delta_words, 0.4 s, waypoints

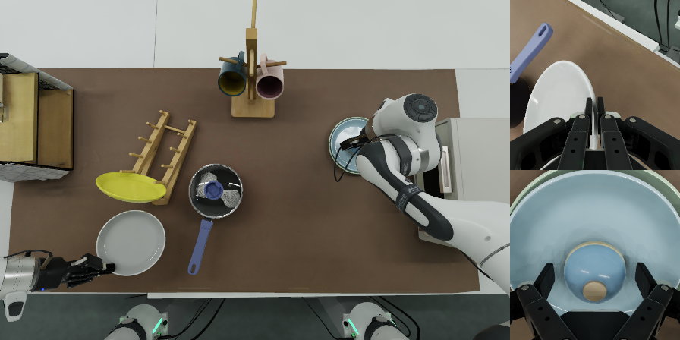R 356 852 185, 1 100 -1, 96 0 26, 88. L -405 724 -196, 64 76 -12, -65 45 -62, 8. Camera 879, 0 99 11, 100 0 0

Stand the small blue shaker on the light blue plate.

R up 1 near 2 tipaway 0 open 1 L left 14 down 62 away 39 tipaway 4 cw 2 tipright 8 close 8
